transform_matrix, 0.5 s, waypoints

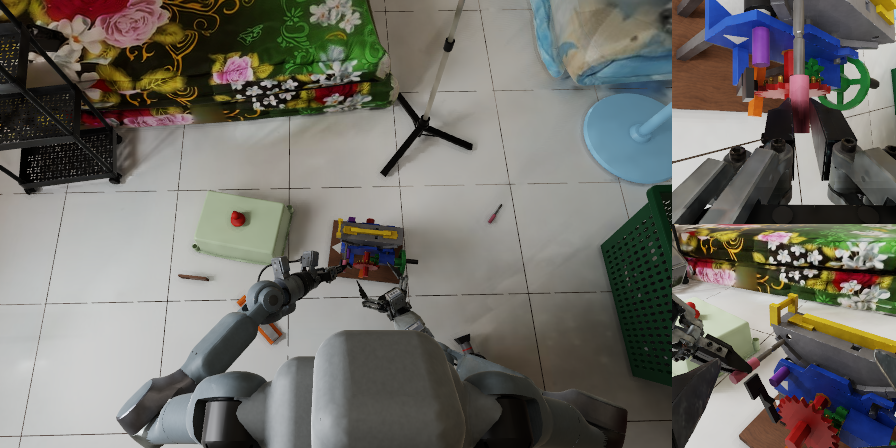R 337 -53 283, 84 48 -25, 51 -86 6, 100. L 366 27 215, 42 -67 -61, -9 -70 71, 12. Camera 59 51 1515, 32 0 -95, 0 -100 0
right matrix: 0.183 0.507 0.842 0.337 0.176 -0.860 0.479 -0.053 0.967 0.060 -0.247 0.283; gripper: 0.100
left matrix: 0.902 -0.092 0.422 0.366 0.244 -0.698 -0.673 0.027 0.357 0.710 -0.607 0.215; gripper: 0.012

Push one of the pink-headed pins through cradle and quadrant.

right gripper: 0.101
left matrix: 0.901 -0.095 0.424 0.370 0.242 -0.701 -0.671 0.027 0.360 0.707 -0.608 0.214; gripper: 0.000
